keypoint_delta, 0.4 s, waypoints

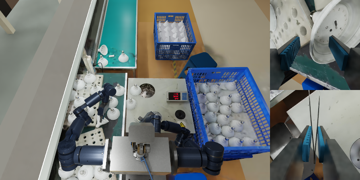R 36 1270 452, -34 92 21, 60 4 80, 9. L -287 1246 475, -23 78 -58, 15 61 78, 43. Camera 1407, 0 85 53, 100 0 0

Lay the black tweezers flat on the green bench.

R355515464483492482461491478 L500500500499497496501503503
